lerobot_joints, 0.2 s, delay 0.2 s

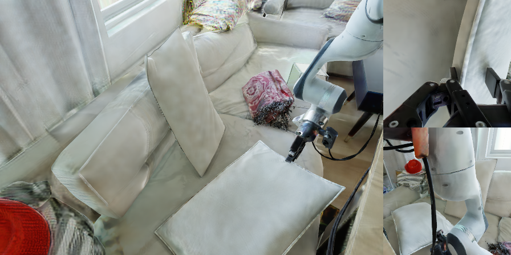R joints -42 81 -1 -91 50 112 -83, 362 -113 101, 5 88 -47, 6 46 88, 41. Camera 278 544 845, 48 -54 -69, -78 -62 -5
{"j1.pos": -41.6, "j2.pos": 81.0, "j3.pos": -1.0, "j4.pos": -91.2, "j5.pos": 49.8, "j6.pos": 111.9, "j7.pos": -82.9, "grip.pos": 47}

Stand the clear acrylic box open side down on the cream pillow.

{"j1.pos": -41.7, "j2.pos": 81.0, "j3.pos": -1.0, "j4.pos": -91.2, "j5.pos": 49.8, "j6.pos": 111.8, "j7.pos": -82.9, "grip.pos": 92}
